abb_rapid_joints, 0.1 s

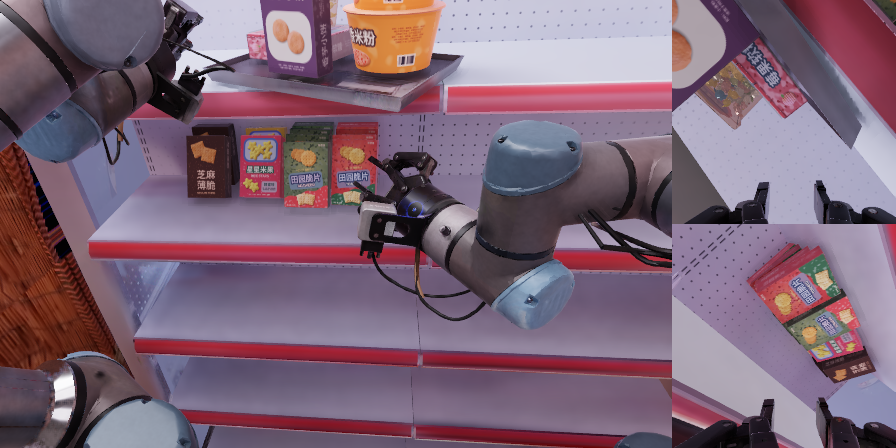R joints 102 -123 129 -6 68 -227, 344 34 490, 82 57 1, -38 56 -74, 37. L joints 57 -128 106 16 63 -227, 429 304 687, 99 -9 11, 15 62 -77, 39. Camera -246 13 790, 83 11 -55, 10 -99 -5
T_ROB_R: MoveAbsJ [102.0,-123.5,129.3,-6.1,67.7,-226.9], vmax, fine, tool0;
T_ROB_R: g_MoveTo 37.1;
T_ROB_L: MoveAbsJ [57.0,-128.1,105.7,15.6,62.6,-227.1], vmax, fine, tool0;
T_ROB_L: g_MoveTo 38.8;

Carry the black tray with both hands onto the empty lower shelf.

T_ROB_R: MoveAbsJ [118.6,-115.7,124.9,-8.4,91.3,-234.1], vmax, fine, tool0;
T_ROB_R: g_MoveTo 37.5;
T_ROB_L: MoveAbsJ [67.5,-127.0,104.4,18.6,80.1,-235.4], vmax, fine, tool0;
T_ROB_L: g_MoveTo 38.6;
